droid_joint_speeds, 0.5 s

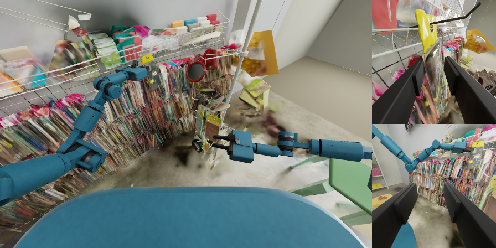R joints 154 -41 -11 104 -148 -28 29, 383 -136 766, 23 97 -1, 97 -23 -1, 39. L joints -130 -85 119 -85 -16 39 -13, 816 243 904, 88 -44 -18, -43 -90 9, 28. Torso joints 37. Base. Camera 63 2 1268, 65 0 -76, -1 -100 0

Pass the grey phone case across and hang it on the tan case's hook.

[0.05, -0.02, -0.04, 0.03, -0.02, 0.00, 0.04, 0.45, 0.00, 0.02, 0.00, -0.03, -0.06, 0.01, -0.01, 0.66, 0.000, 0.000, 0.000, 0.000]
